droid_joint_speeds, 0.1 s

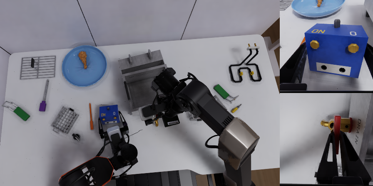R joints 38 122 -124 80 17 -61, 275 -56 134, -7 33 -94, 98 18 -1, 8. L joints -62 122 -22 -79 73 -19, 300 126 58, 96 23 -18, 22 -97 -7, 77. Camera 168 20 837, 27 -3 -96, -10 -100 0

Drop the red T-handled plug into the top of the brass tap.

[0.00, 0.00, 0.00, 0.00, 0.00, 0.00, 1.00, 0.03, 0.14, 0.03, -0.22, -0.03, 0.02, 0.61]
